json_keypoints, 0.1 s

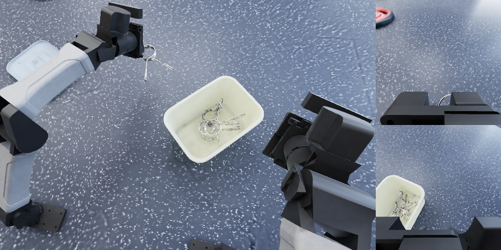R 289 -370 254, 64 -19 -74, -31 -95 -2, 46. L 601 91 138, 80 -9 -59, -11 -99 1, 7. Camera 129 -183 717, 36 8 -93, 20 -98 -1
{"right": {"points": [212.0, -347.1, 343.2, 299.3, -338.8, 254.9, 279.1, -401.6, 253.7]}, "left": {"points": [504.9, 102.4, 208.8, 599.4, 77.9, 137.7, 602.3, 105.0, 137.5]}}

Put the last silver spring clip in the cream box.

{"right": {"points": [159.3, -395.9, 332.5, 242.4, -409.3, 241.0, 207.8, -464.9, 241.1]}, "left": {"points": [459.0, 61.9, 264.3, 557.3, 46.3, 196.5, 558.5, 66.3, 196.6]}}
